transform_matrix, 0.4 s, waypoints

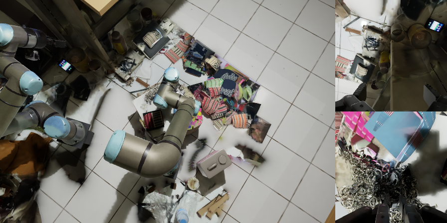R 394 -208 81, 0 0 -100, -82 57 0, 18. L 381 355 432, 49 -2 -87, 2 100 -2, 88. Camera -5 -314 1349, 22 7 -97, 30 -95 0
right matrix: -0.574 -0.819 -0.003 0.394 -0.819 0.574 0.001 -0.208 0.001 0.003 -1.000 0.081; gripper: 0.018
left matrix: -0.872 0.017 0.490 0.381 0.006 1.000 -0.023 0.355 -0.490 -0.017 -0.871 0.432; gripper: 0.088

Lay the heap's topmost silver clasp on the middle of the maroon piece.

right matrix: -0.574 -0.819 -0.007 0.393 -0.819 0.574 0.002 -0.208 0.002 0.007 -1.000 0.064
